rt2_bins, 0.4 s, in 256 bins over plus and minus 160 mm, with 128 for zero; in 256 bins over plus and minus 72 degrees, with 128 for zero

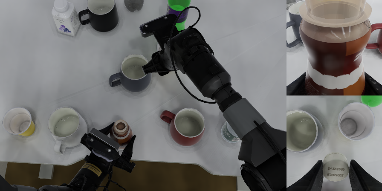R 392 -60 163, 34 9 -94, 46 -88 8, 31. L 226 46 67, 81 -39 -44, -46 -89 -7, 57. Camera 20 -22 891, 36 2 -93, 6 -100 0

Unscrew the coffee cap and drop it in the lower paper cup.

0 157 122 104 132 129 107 255 128 129 124 126 128 128 213
